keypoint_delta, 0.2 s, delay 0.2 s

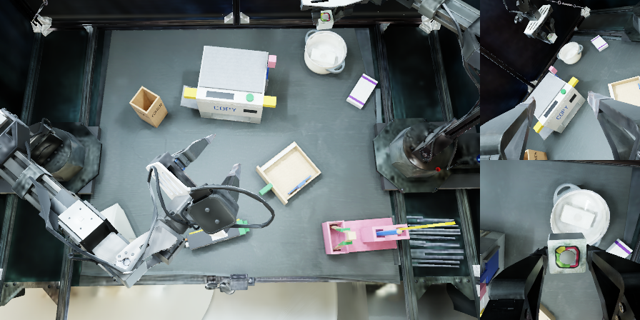R 208 716 543, -1 98 17, 99 -1 11, 37. L -28 531 148, 54 33 77, 60 49 -63, 58. Camera 906, 0 97 25, 100 0 0

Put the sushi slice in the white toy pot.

R518565521549499510476499494 L500500500503503497498498503
